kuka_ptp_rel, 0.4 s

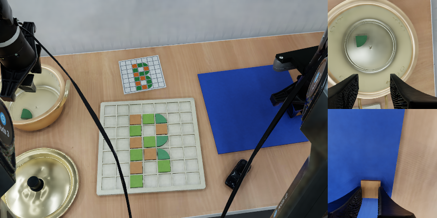R joints -35 116 -75 0 55 -38, 314 -352 17, -1 1 -100, 11 -99 -1, 23. L joints 7 109 -88 0 68 -71, 396 220 116, 12 2 -99, 98 -18 12, 42. Camera -31 -5 655, 51 -6 -86, -11 -99 0

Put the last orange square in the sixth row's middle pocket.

R: PTP_REL {A1 0.25, A2 -1.62, A3 0.04, A4 -0.44, A5 0.05, A6 0.53}
R: GRIP(17.7)
L: GRIP(42.5)
